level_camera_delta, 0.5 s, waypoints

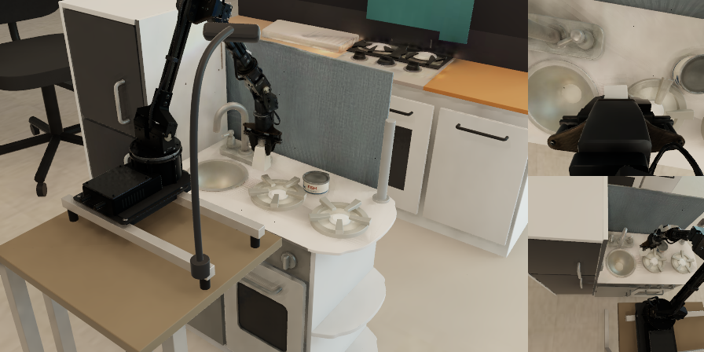R -4 637 1236, 2 99 12, 88 4 -47, 30. Camera 732, 0 50 87, 100 0 0

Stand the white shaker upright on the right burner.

R562487443500506505470
